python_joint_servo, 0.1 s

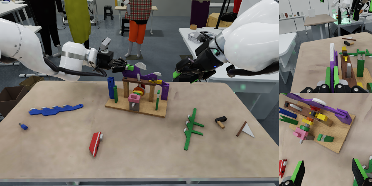R joints 48 -32 -26 -148 8 151 10, 458 -187 224, 37 45 -81, 21 -89 -40, 84. L joints 14 44 -35 -85 -64 105 123, 631 25 179, -23 -97 -9, -97 23 -1, 7. Camera -75 5 557, 79 -3 -61, -2 -100 2
right.servo_j([0.835, -0.552, -0.460, -2.588, 0.137, 2.629, 0.180])
right.gripper.move(0.084)
left.servo_j([0.247, 0.775, -0.619, -1.484, -1.117, 1.840, 2.153])
left.gripper.move(0.007)

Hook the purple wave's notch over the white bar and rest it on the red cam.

left.servo_j([0.253, 0.786, -0.622, -1.481, -1.123, 1.831, 2.164])
left.gripper.move(0.000)
